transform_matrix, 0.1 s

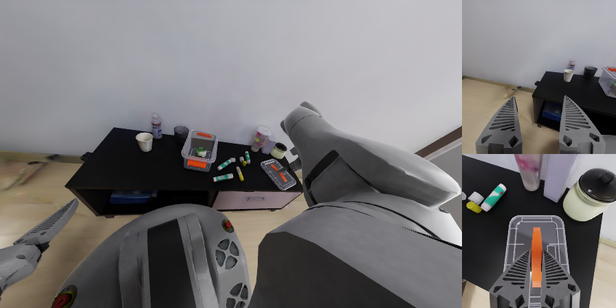R 308 -712 313, 34 3 -94, 6 -100 -1, 26. L 327 259 434, 92 1 -39, 1 -100 0, 119. Base. Head -31 48. Camera 44 -7 873, 56 -50 -66, -43 -86 28
right matrix: 0.938 0.062 0.342 0.308 0.055 -0.998 0.028 -0.712 0.343 -0.007 -0.939 0.313; gripper: 0.026
left matrix: 0.389 0.007 0.921 0.327 -0.001 -1.000 0.008 0.259 0.921 -0.004 -0.389 0.434; gripper: 0.119
base: 0.000 0.000 0.000
head: -0.550 0.829

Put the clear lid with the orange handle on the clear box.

right matrix: 0.941 0.058 0.333 0.305 0.052 -0.998 0.027 -0.710 0.334 -0.008 -0.942 0.329; gripper: 0.000
